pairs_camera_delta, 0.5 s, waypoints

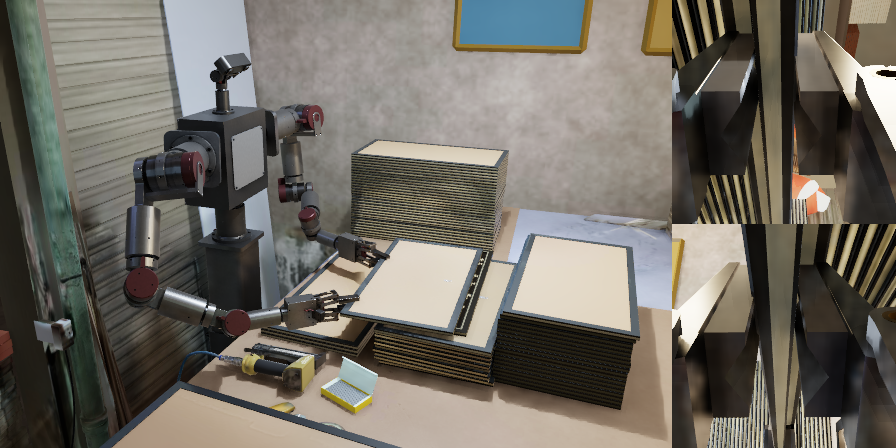R 51 223 1708, 94 -13 33, 1 94 34, 11. L 162 120 1986, 70 24 -67, -1 -94 -34, 12. Camera 932, 0 -94 -34

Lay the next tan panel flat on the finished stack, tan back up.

R: position x=+17 y=-1 z=-3 rotation rx=+0.2 ry=+1.1 rz=+0.1 grip=-11 | L: position x=+25 y=+0 z=-6 rotation rx=-0.2 ry=+1.2 rz=+0.1 grip=-12
